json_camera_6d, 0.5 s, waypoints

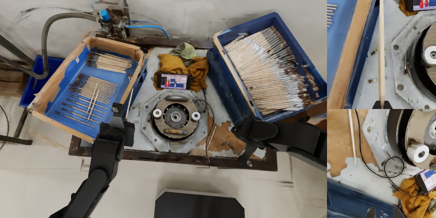R 249 75 673, -33 0 94, -83 -48 -29, 14. L -132 43 661, 8 -40 91, 99 15 -2, 3. Base. Camera 886, 1 -29 -96
{"right": {"position": [0.249, 0.075, 0.673], "rotation": [-0.448, 0.879, -0.161, -0.830, -0.476, -0.291], "gripper": 0.014}, "left": {"position": [-0.132, 0.043, 0.661], "rotation": [0.131, -0.905, -0.405, 0.988, 0.152, -0.020], "gripper": 0.003}, "base": [0.000, 0.000, 0.000]}

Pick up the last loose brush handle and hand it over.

{"right": {"position": [0.250, 0.081, 0.786], "rotation": [-0.419, 0.886, -0.198, -0.898, -0.436, -0.050], "gripper": 0.014}, "left": {"position": [-0.236, -0.009, 0.680], "rotation": [0.154, -0.909, -0.388, 0.984, 0.179, -0.027], "gripper": 0.000}, "base": [0.000, 0.000, 0.001]}
